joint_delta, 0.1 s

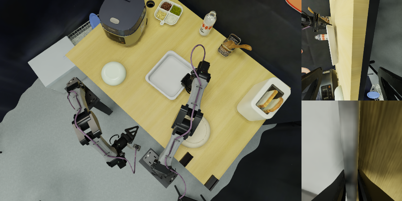R joints 19 140 118 -63 -15 18, 447 -114 28, -2 26 -97, 3 -97 -26, 16. L joints -105 147 96 -73 -68 -38, 54 -79 14, 95 -5 -30, -30 -3 -95, 81. Camera 76 -178 1072, 15 14 -98, 68 -74 0

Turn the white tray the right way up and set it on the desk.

R499508481535480522484 L493507502464475497499
